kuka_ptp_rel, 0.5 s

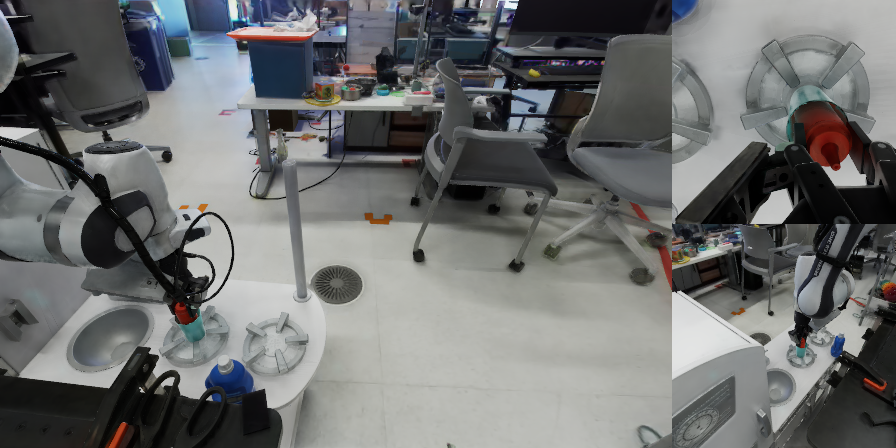R joints 0 61 0 -107 0 169 1, 565 3 96, 0 0 -100, 2 100 0, 35. Camera 194 -351 622, 79 11 -60, 14 -99 1

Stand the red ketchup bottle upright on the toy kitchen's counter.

PTP_REL {A1 0.20, A2 -7.26, A3 -0.15, A4 -6.11, A5 -0.06, A6 -2.05, A7 0.14}
GRIP(0.0)
